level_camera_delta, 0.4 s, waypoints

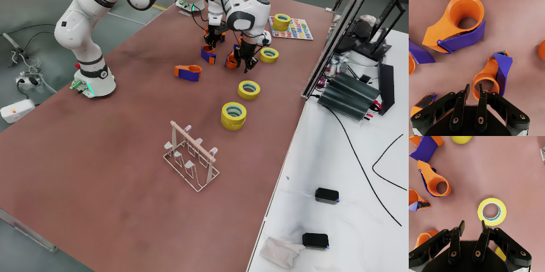R 246 743 1002, -1 100 8, 70 6 -71, 50. L 102 822 1316, 0 100 -1, -76 -1 -65, 30. Camera 873, 5 80 60, 100 -6 0

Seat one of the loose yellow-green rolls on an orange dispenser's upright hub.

R519538498491498500501 L503473470501454503483
